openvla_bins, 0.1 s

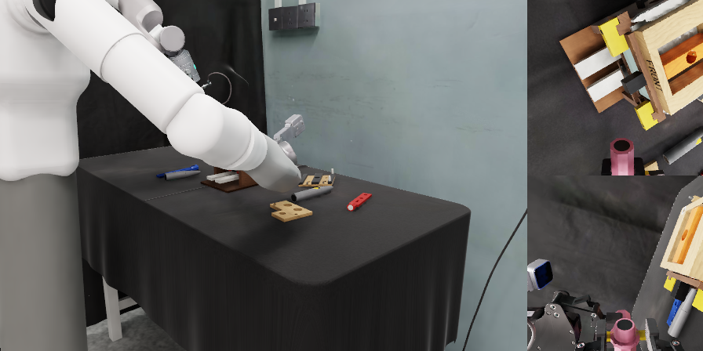R -82 -107 1138, -41 -31 86, 31 84 45, 34. L -139 -121 1168, 36 86 37, 87 -45 21, 20. Camera 360, -1 -97 -26

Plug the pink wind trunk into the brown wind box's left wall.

128 128 130 127 128 128 109 128 128 129 129 127 128 0
